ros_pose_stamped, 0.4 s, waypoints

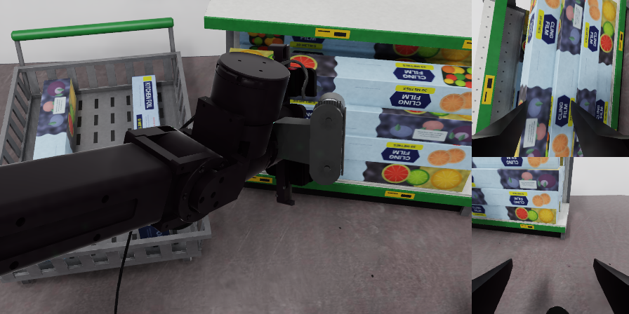R 240 -314 111, 97 -4 -26, -4 -100 -1, 92. L 432 -112 210, 71 -61 -34, -44 -1 -90, 49. Camera -48 18 617, 71 -6 -70, -8 -100 0
right_pose: {position: {x: 0.2402, y: -0.3138, z: 0.1108}, orientation: {x: 0.793, y: -0.019, z: 0.608, w: 0.008}}
right_gripper: {position: 0.0916}
left_pose: {position: {x: 0.4324, y: -0.1115, z: 0.2102}, orientation: {x: -0.448, y: 0.686, z: -0.551, w: 0.159}}
left_gripper: {position: 0.0492}

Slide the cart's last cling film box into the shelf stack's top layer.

left_pose: {position: {x: 0.4431, y: 0.0119, z: 0.1895}, orientation: {x: -0.658, y: 0.526, z: -0.523, w: 0.131}}
left_gripper: {position: 0.0502}
